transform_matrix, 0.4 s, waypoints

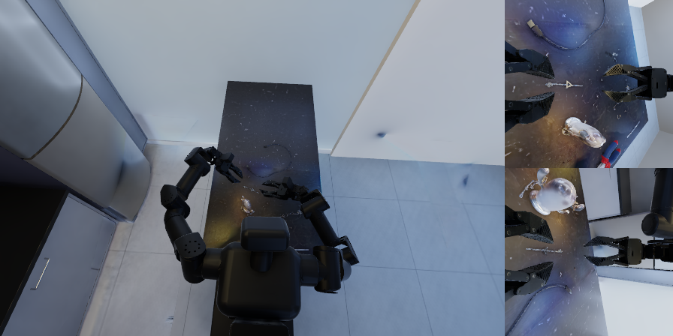R 457 -7 87, 31 85 -44, 94 -34 0, 35. L 501 124 82, -25 -65 -72, -94 35 1, 25. Camera -88 28 1307, 48 2 -88, 6 -100 1
right matrix: 0.152 0.940 0.307 0.457 0.409 -0.342 0.846 -0.007 0.900 -0.003 -0.436 0.087; gripper: 0.035
left matrix: -0.244 -0.938 -0.245 0.501 -0.676 0.346 -0.650 0.124 0.695 0.007 -0.719 0.082; gripper: 0.025

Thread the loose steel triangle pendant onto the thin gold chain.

done
